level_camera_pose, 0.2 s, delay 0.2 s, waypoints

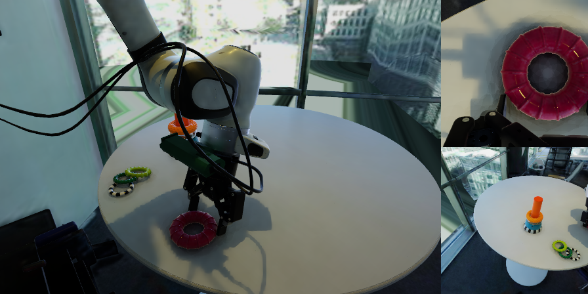R -40 406 424, -23 95 -22, -68 1 73, 88. Camera 410, -1 47 88, 100 2 0
R490601356477595478432501573088

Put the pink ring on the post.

R490601356477595478431500573088
